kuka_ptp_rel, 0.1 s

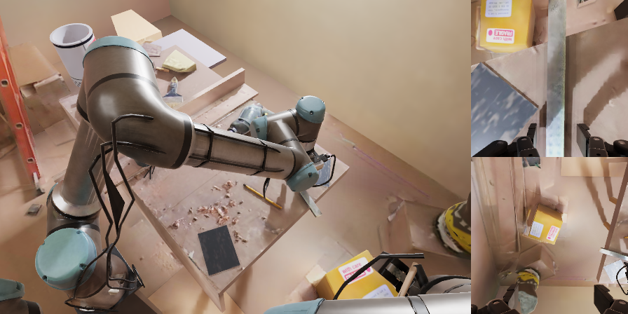R joints 45 -126 110 -95 -71 -41, 375 -288 412, 47 0 -88, -1 100 -1, 88. L joints 67 -58 94 -127 -90 -96, 643 96 20, 0 0 -100, -95 30 0, 50. Camera 122 -180 852, 41 44 -79, 73 -68 0

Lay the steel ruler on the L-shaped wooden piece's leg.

L: GRIP(8.8)
